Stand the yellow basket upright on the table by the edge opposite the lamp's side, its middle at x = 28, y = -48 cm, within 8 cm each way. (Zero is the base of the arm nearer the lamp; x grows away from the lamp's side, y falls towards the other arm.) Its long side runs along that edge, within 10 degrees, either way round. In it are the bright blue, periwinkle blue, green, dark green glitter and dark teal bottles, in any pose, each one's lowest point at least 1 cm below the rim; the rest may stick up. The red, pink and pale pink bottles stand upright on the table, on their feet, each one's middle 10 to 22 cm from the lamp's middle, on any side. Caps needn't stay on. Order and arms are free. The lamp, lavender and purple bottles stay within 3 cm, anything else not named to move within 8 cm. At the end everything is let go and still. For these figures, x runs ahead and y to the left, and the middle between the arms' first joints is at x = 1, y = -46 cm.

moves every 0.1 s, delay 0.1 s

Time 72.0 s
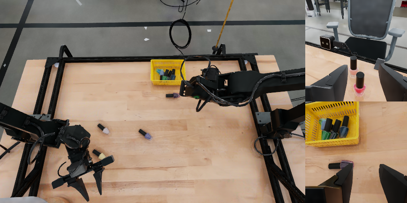C565 R539658338481578559597524501028 L455657244539526412409499459033

hold
hold
hold
hold
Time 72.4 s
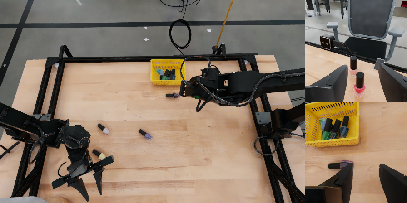C565 R539658338481578559597524501028 L455657244539526412409499459033

done
